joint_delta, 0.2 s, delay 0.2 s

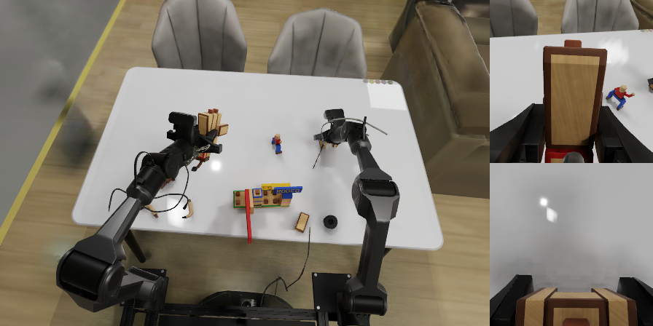R joints 0 135 -112 9 38 -12, 580 -263 35, 49 11 -87, 19 -98 -2, 63. L joints -16 82 -65 -16 20 9, 398 160 275, 83 -30 -48, -30 -95 7, 31. Camera -101 13 960, 51 4 -86, 7 -100 0

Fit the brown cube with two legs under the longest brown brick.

R499499503496493502460 L500500500500500500469
